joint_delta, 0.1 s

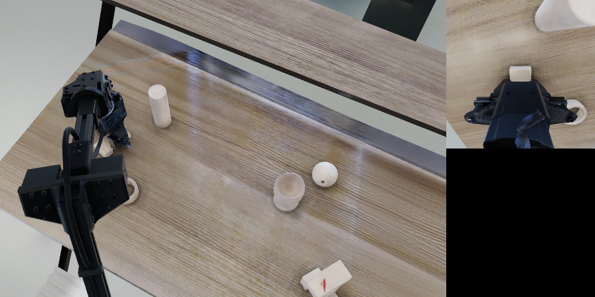R joints 38 34 -3 1 60 52, 309 246 18, 0 0 -100, -25 -97 0, 29. Camera -2 -134 810, 42 22 -88, 46 -89 0

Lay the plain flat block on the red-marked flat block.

R500485476499537500489
